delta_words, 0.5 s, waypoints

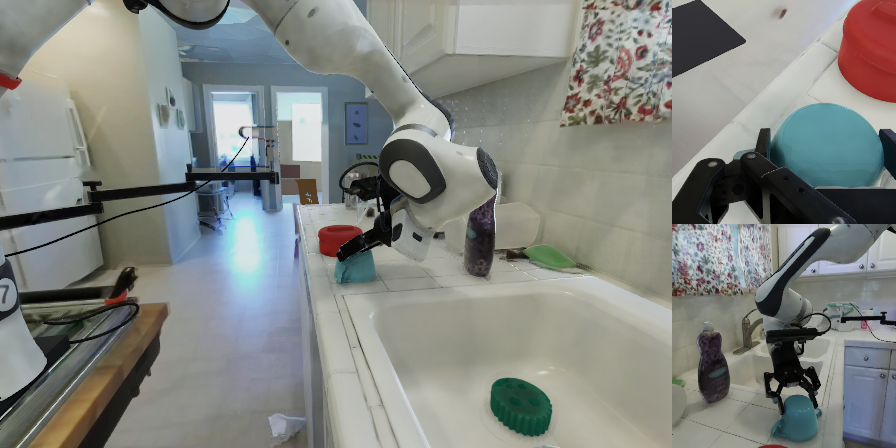R 35 243 691, -57 59 58, 71 -2 71, 78. Camera 498, 0 25 97, 100 1 0

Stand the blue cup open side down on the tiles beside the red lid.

R left 2 up 2 near 1 tipaway 0 open 9
